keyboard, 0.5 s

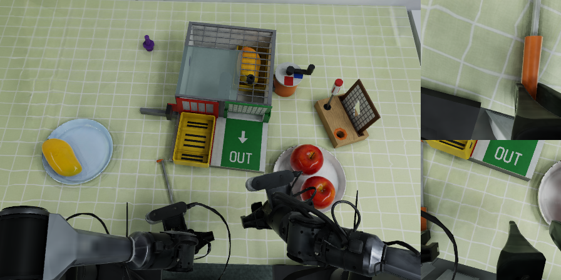R 124 734 151, -10 91 41, 97 0 24, 43. L -67 834 82, -5 99 16, 96 1 28, 16. Camera 850, 0 92 38, 100 0 0

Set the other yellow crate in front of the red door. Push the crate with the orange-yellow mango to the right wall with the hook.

R> x1 L> r1 z24
